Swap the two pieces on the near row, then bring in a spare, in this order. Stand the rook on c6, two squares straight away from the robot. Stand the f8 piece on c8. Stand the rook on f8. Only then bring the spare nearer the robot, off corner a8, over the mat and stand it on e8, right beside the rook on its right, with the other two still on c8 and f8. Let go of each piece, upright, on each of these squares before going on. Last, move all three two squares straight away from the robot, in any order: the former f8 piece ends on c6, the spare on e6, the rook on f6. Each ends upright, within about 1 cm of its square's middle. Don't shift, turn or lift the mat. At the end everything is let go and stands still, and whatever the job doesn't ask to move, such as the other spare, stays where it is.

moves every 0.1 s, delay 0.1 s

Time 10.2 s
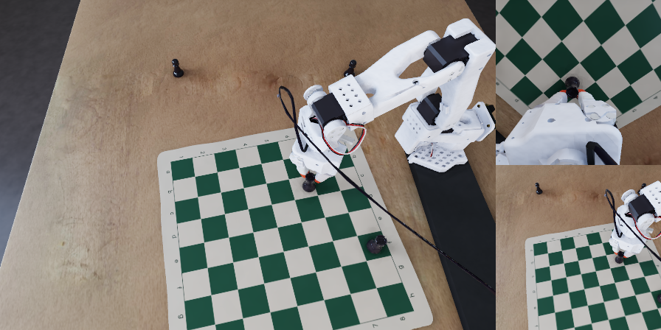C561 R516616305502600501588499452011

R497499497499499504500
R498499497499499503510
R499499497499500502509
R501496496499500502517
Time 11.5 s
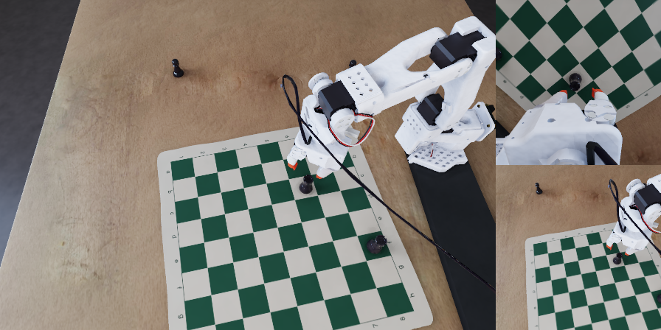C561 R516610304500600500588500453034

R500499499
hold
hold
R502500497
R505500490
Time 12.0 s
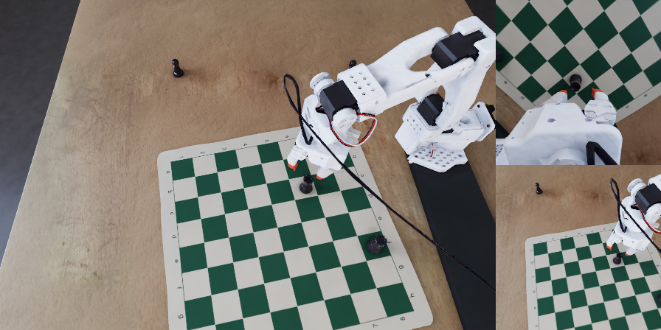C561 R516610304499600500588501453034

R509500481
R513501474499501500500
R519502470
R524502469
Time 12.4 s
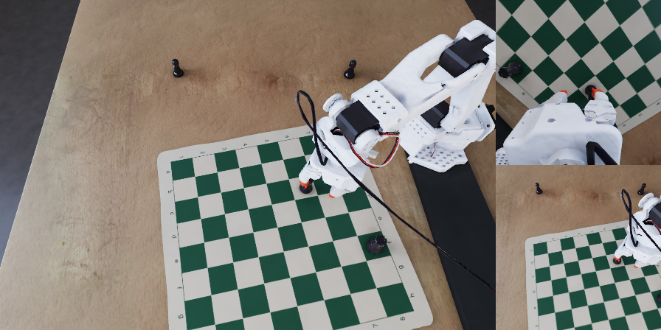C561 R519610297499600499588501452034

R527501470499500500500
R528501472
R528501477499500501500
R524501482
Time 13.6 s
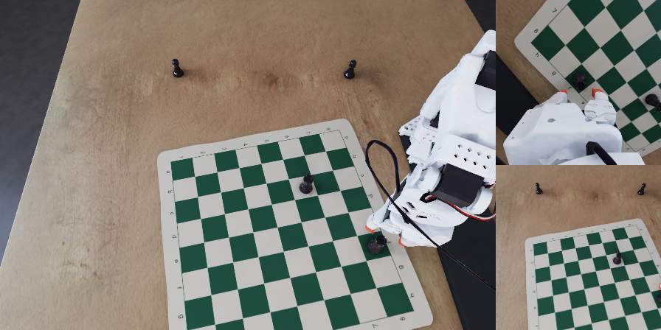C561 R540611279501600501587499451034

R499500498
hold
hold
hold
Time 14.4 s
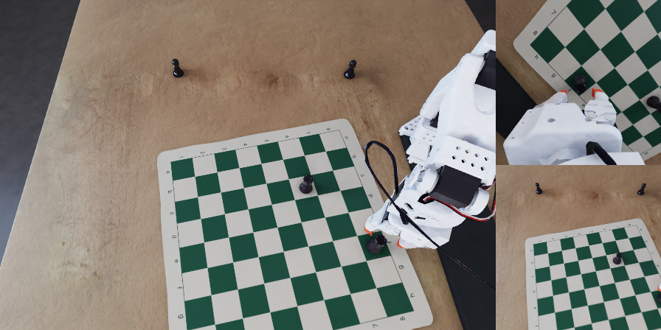C561 R540612279501600500587499450034

R499513503501500499496
R497514505
R496509505502501499488
R495504505502502499490
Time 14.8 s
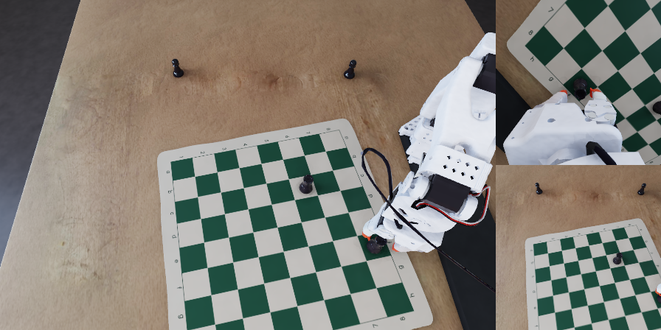C561 R540616279500600499586499450029

R497502503501500499481
R499502502501500500486
R499501502501500500493
R499501502
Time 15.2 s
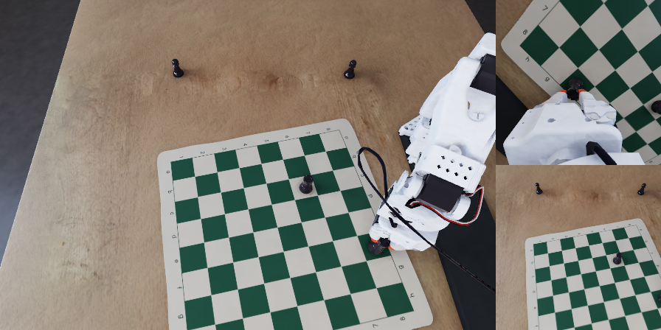C561 R539617280501600500586499449013

R499501502
hold
R499494500500500500504
R498488498499500501500
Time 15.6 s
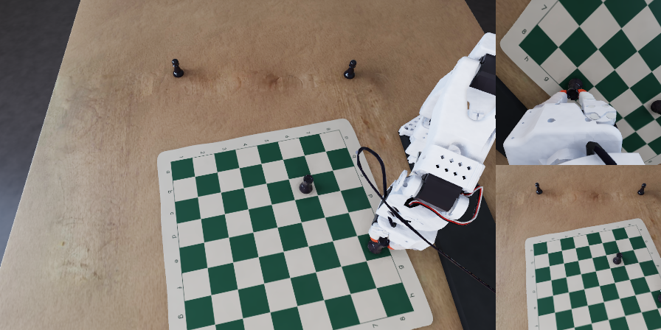C561 R539617280501600500586499449013

R497482514500500500500
R496477530502500499500
R497480530
R499483525
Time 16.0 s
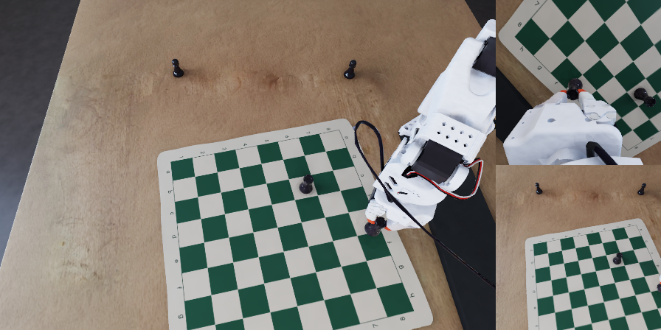C561 R537610286500600499586500449012

R500490515
R501497505
R503499502
R503499503
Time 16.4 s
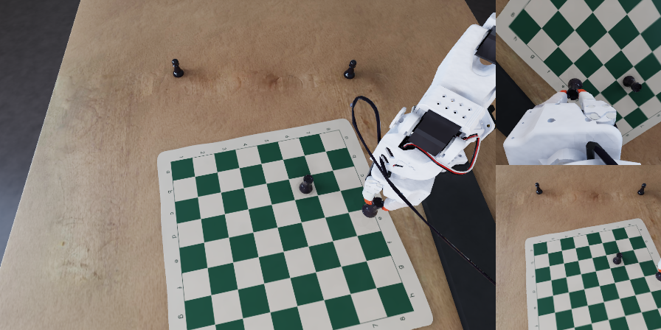C561 R536607290499600499586500449012

R502500503
R502499503
R502499502
hold
hold
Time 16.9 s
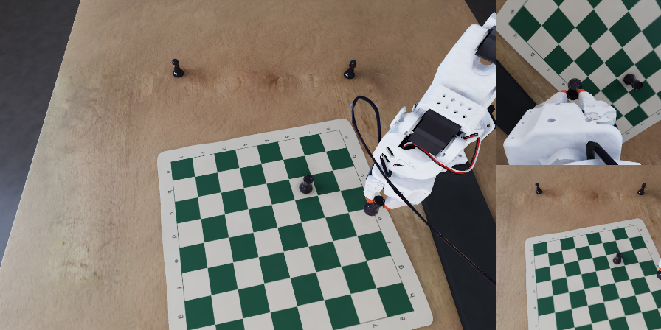C561 R536606291500600500586500449012

hold
R499502506
R497503511499500501500
R495503512
R496502508
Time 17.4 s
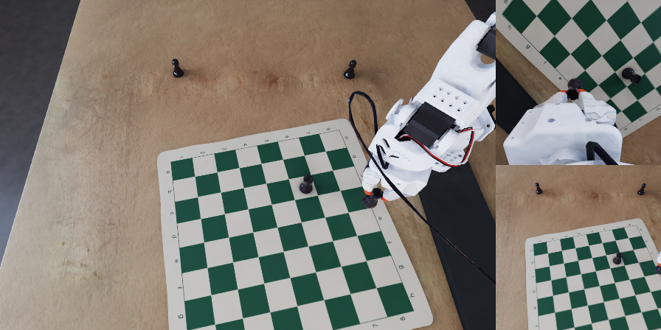C561 R536607295502600502586499449012

R496503507
R495504509499500501500
R494504510
R495503507499501501500
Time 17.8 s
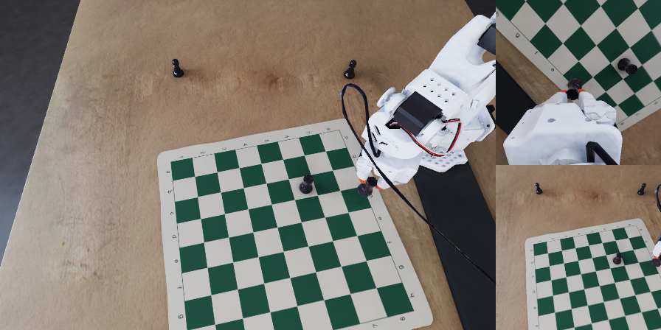C561 R536608300504600503586498450012

R495504507
R495506509498500503500
R494507510497501504500
R495505507498501504500
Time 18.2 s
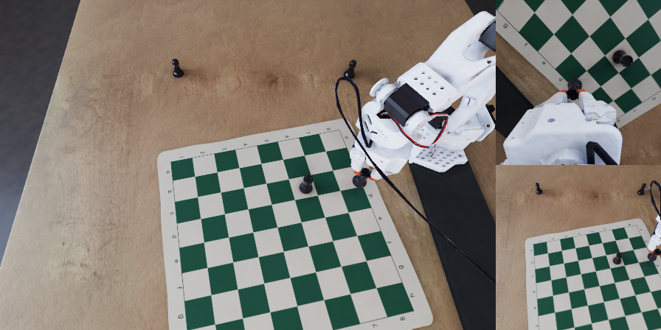C561 R535610304504600502586498449012

R496507505499500503500
R495509505
R496509506
R496509505499500501500
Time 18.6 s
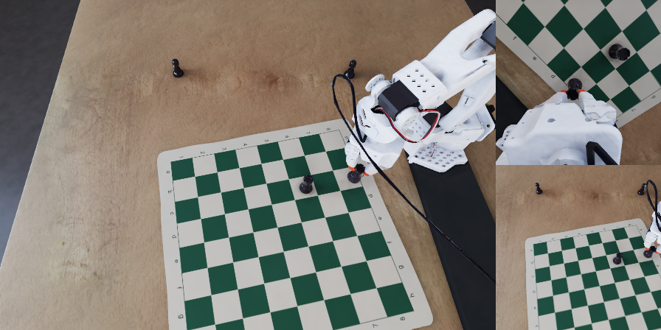C561 R534614307503600502586498449012

R496506503
R497505501
R497507499
R498504498499500502514
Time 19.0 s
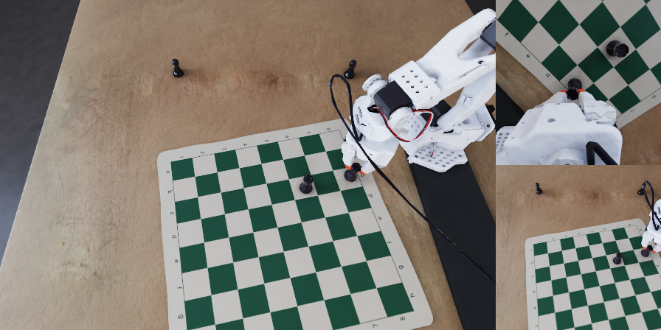C561 R534616309502600501586499449012

R498501497
R498500496499499502507
R499501497
R499496496499500502511
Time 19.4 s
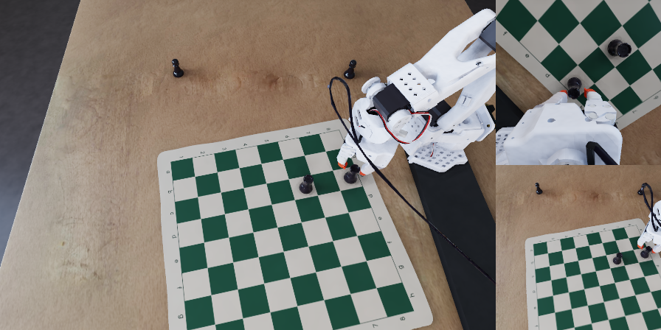C561 R534616309503600501586498449024

R500492494499499503511
R499485495499499502508
R499479497
R497486496
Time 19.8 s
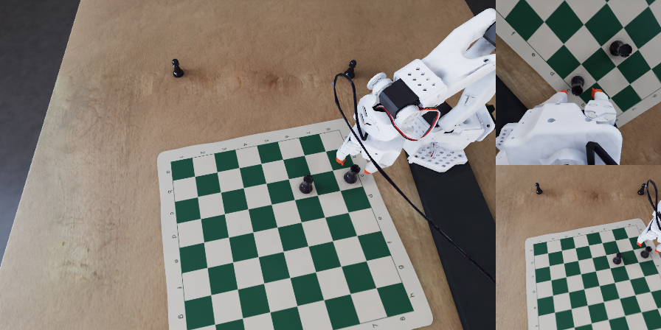C561 R535613308502600501587499450034

R498496497
R499499498
R499499498
hold
R499499498
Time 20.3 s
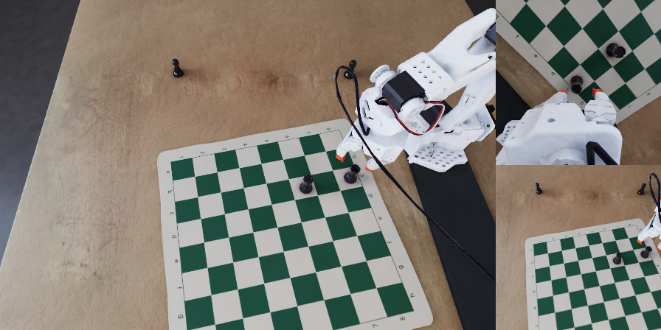C561 R534610308501600501587499450034

hold
hold
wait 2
R498500499
R492499498500497500500
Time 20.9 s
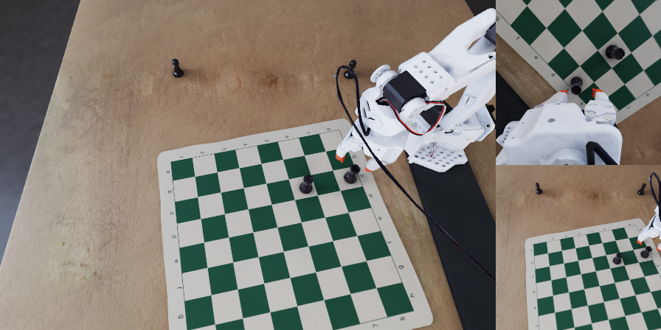C561 R534610307500600500587500450034

R485498496500493500500
R478498495500491500500
R474500495500490500500
R473503497500491500500
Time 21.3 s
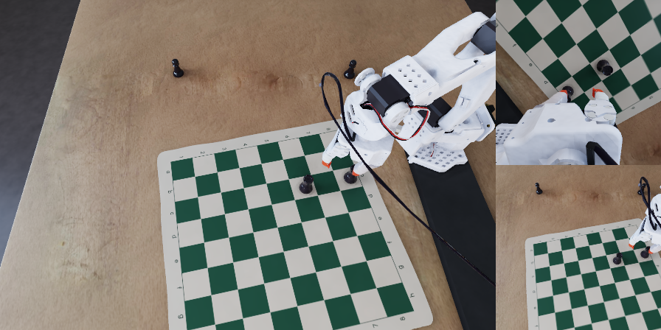C561 R527609304499600500592500460034

R475505498500492500500
R480505499500493501500
R487504501500496501500
R493503501
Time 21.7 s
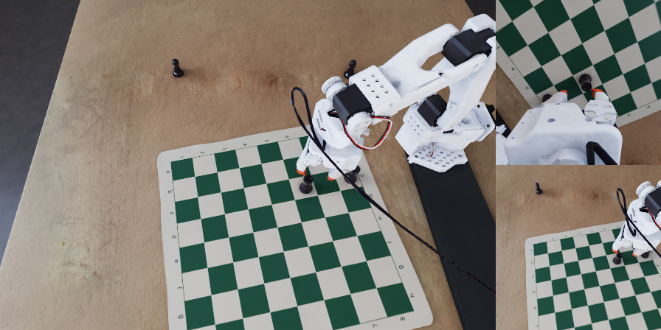C561 R519610303500600500596500472034

R496502502
R498501502
R498501501
R498501502
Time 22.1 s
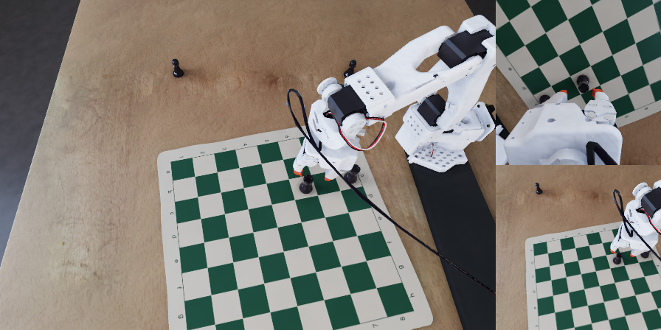C561 R518611303500600500596500472034

R498501502
hold
hold
hold
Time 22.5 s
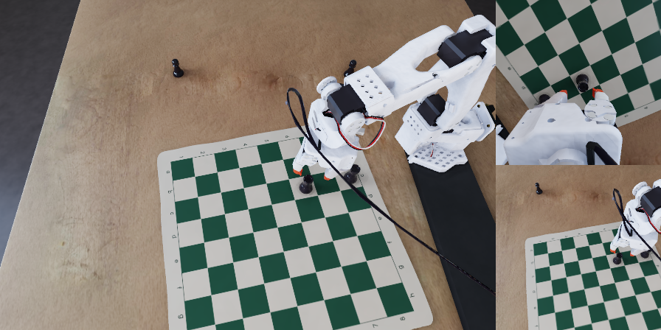C561 R518611303500600500596500472034

R499504500
R499508500
R499510500
R501512501
R500512501500500499495
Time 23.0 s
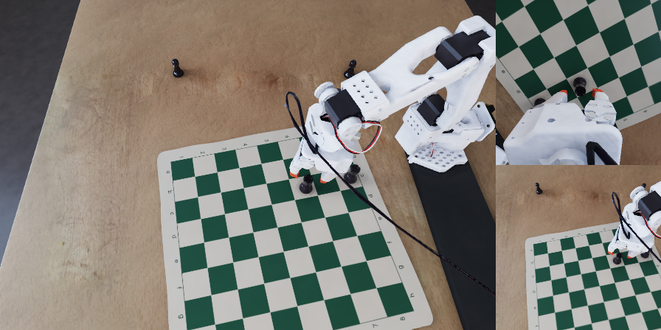C561 R517614303498600500596501472034

R498512501500500499495
R496507501500500500488
R494500501500500500490
R495498500500500501482
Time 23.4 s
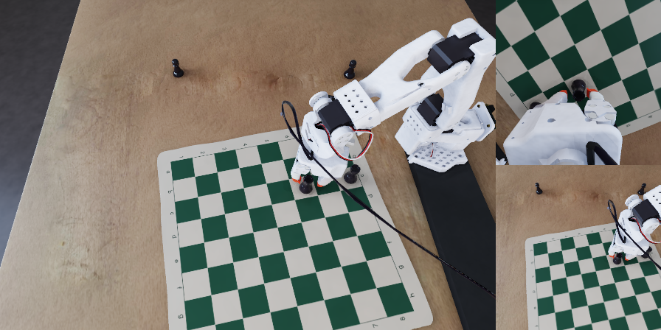C561 R516617304500600500596500472027

R499499500500500500486
R501500500500500500492
hold
hold
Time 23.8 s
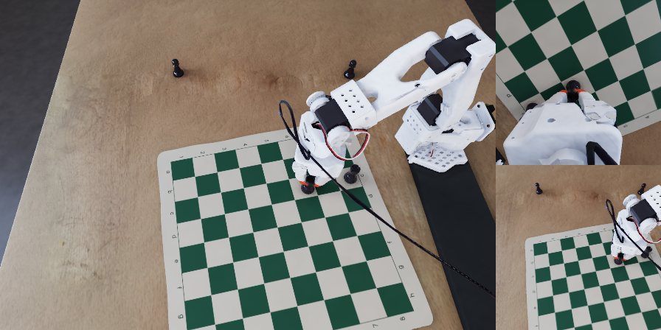C561 R515617304499600500596501472012

hold
R500494500500500500505
R500489500
R512480488
R523472475499499501500
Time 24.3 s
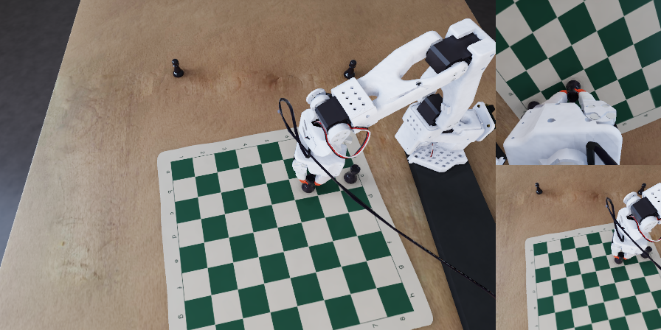C561 R516615303499600500596501472012

R524475474
R520480481
R511488489
R504496496
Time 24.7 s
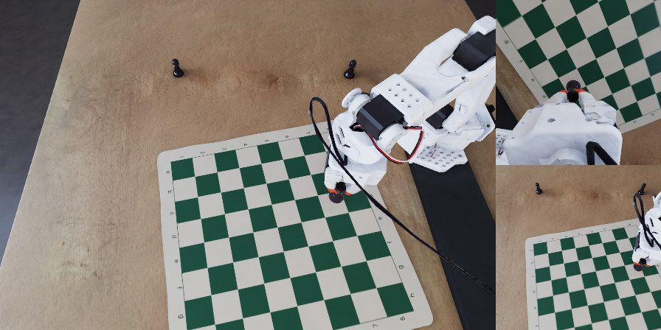C561 R523606295499600499596501473012

R503499500
R502499500
R502499499
R502499499
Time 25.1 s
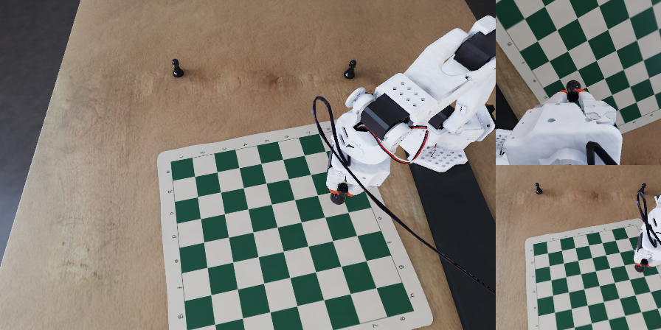C561 R524605294498600498596502473012

R502499500
hold
hold
hold
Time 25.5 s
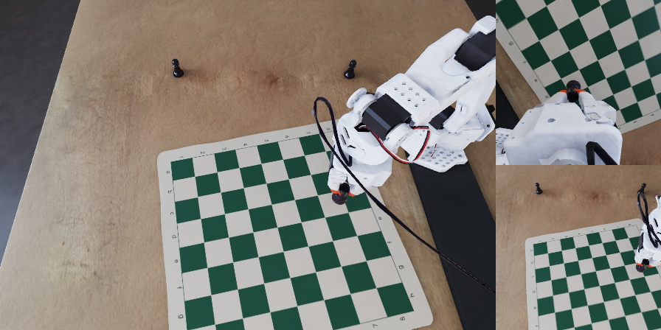C561 R524605294499600499596501473012

hold
R505502497
R509505493501500499500
R508505492
R508505492
R508505490
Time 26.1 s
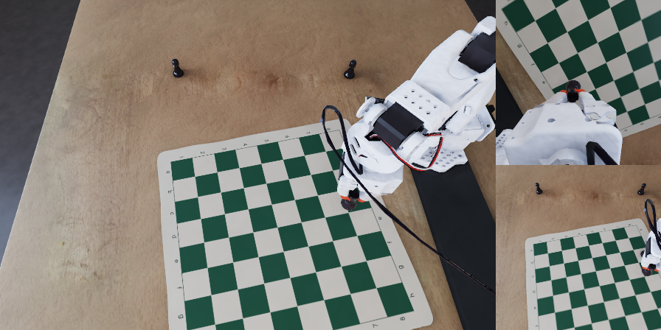C561 R528606292501600500596499473012

R505504490
R504504490
R505506489499500501500
R505506490
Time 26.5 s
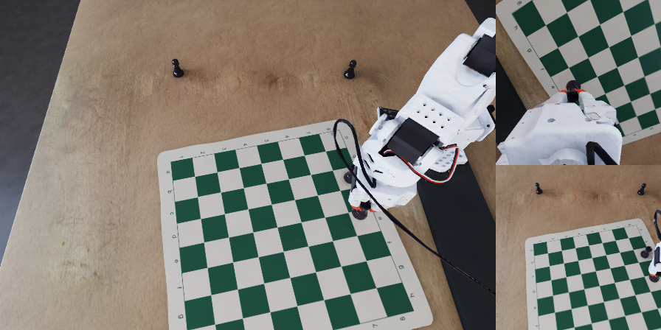C561 R531607289501600501596499473012

R506507490
R507508490
R506507491
R505508491
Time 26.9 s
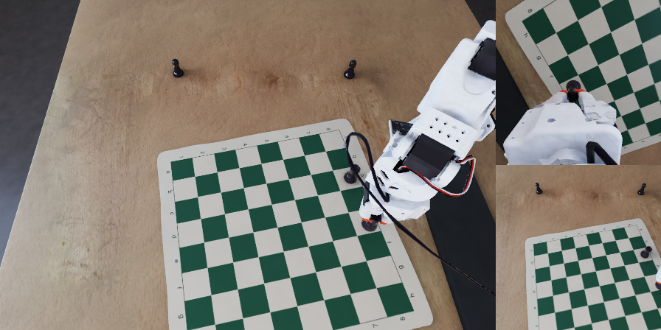C561 R535609285501600500596499473012

R505510490
R505510492
R504510493
R503511493
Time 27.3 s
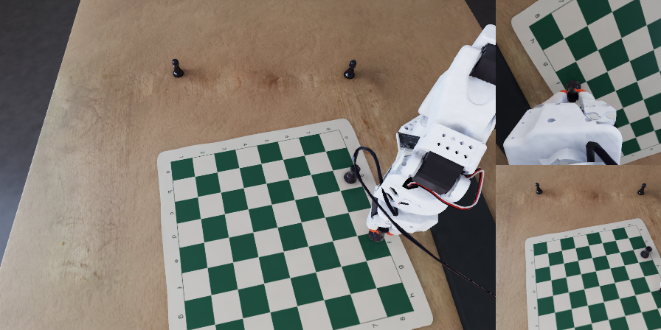C561 R537612282500600500596499473012

R503511494
R501508496
R499507497
R499508498
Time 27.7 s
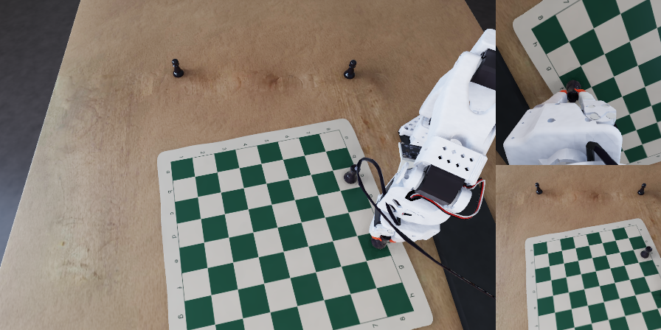C561 R539615281501600500596499473012

R500506499500500500514
R500504498
R500502497499500501507
R500500496
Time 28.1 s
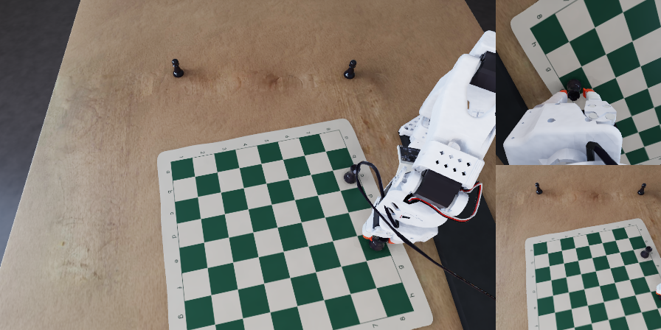C561 R539616281501600501596499473023

R501496495497500502511
R502493495497500502511
R502485496498500501508
R501480498
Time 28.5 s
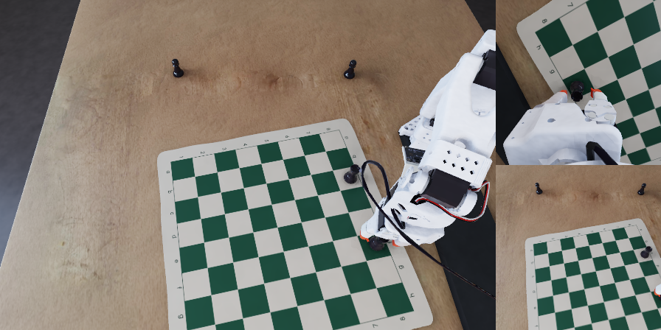C561 R540615280500600499596500473033

R499486498
R499496498
hold
hold
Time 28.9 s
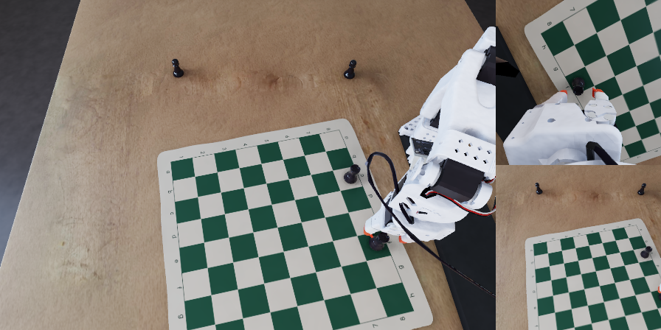C561 R540610279500600499596500473034

hold
R499500500
R496501503
R492500505
R487500508499501501500
R483501512498501502500
R480500514497501503500
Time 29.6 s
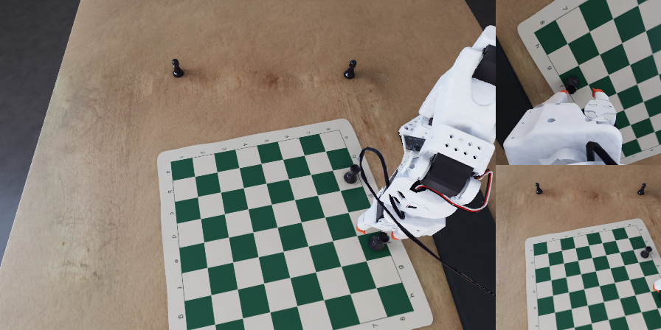C561 R537610281499600498596500473034

R478501518498501503500
R475500520497501504500
R474500523497502505500
R475501527498502506500
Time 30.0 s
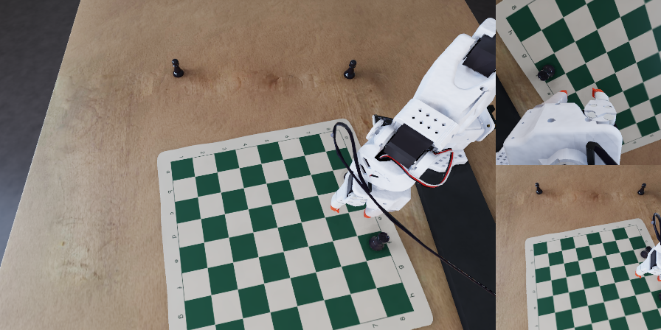C561 R528610289497600497596502473034

R477501532498502506500
R478500535499502507500
R480500538500501507500
R484500542501502507500
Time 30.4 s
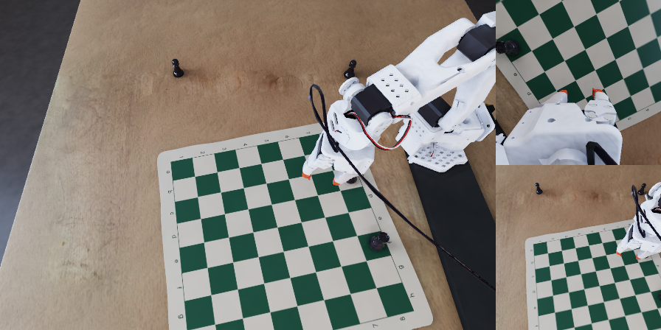C561 R520610303490599496596508472034

R488500544502503507500
R492500545503502507500
R497500546505502507500
R502500547506503506500
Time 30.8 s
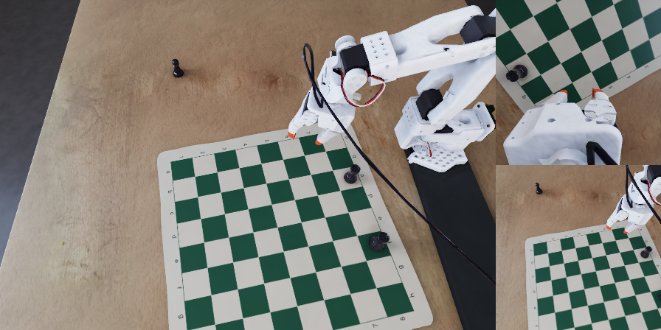C561 R516610321483599500594516471034

R506500546507502506500
R510500544508502505500
R514500542508503504500
R517500540508503503500
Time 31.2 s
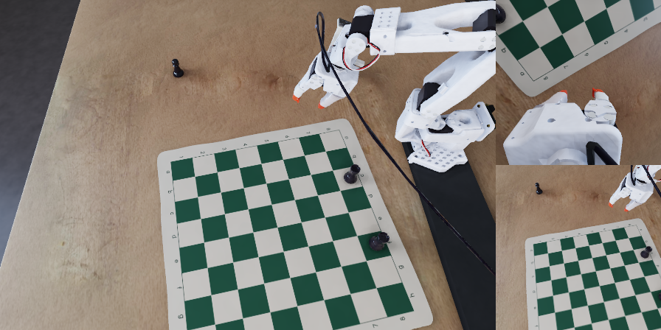C561 R519610337479597508593523472034

R520500536509503502500
R522499533509503501500
R523499529509502500500
R523500526509502500500
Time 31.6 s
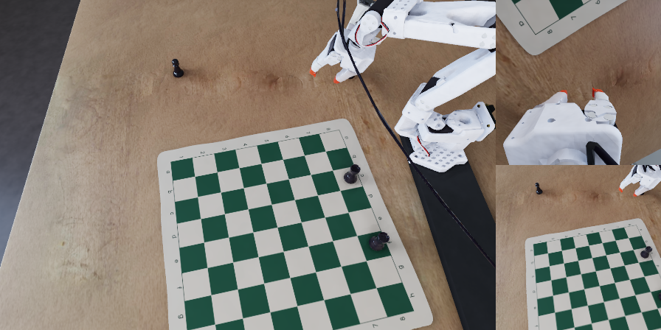C561 R529610353479596520592526472034

R523500523508503499500
R522500519507503499500
R520500516507502499500
R517499513506502499500
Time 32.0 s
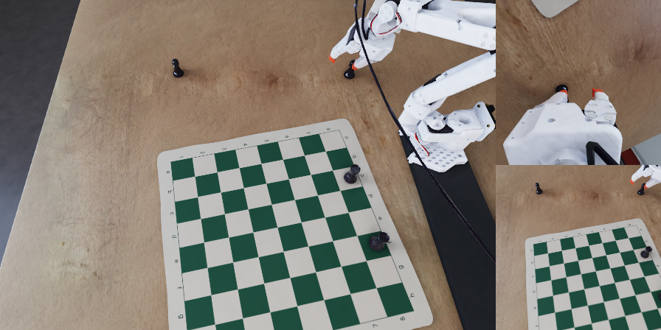C561 R538611361482594529593526472034

R514499510505502499500
R510499508505501499500
R506499506504500500500
R503499505
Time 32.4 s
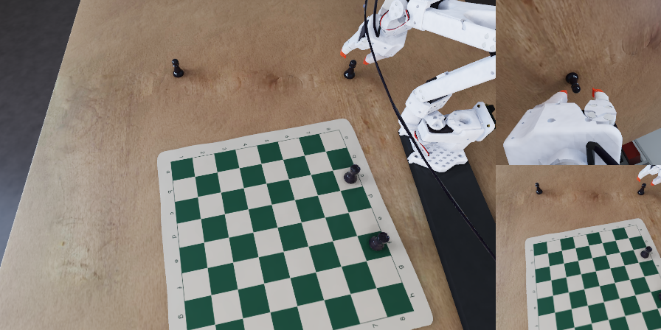C561 R543611364485593532593525472034

R501499504
R501499504
R501500504
R501499504
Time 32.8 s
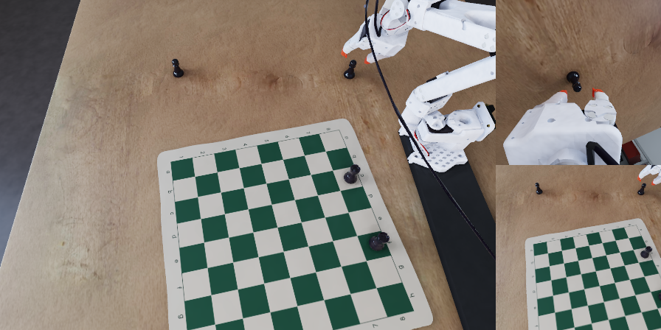C561 R544611365485593534593525473034

hold
hold
hold
hold
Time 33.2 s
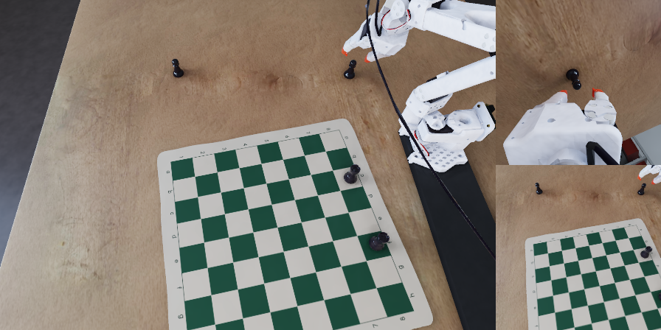C561 R544610365485593535593526473034

hold
R500500499493500497500
R500500499486500494500
R501501498482500492500
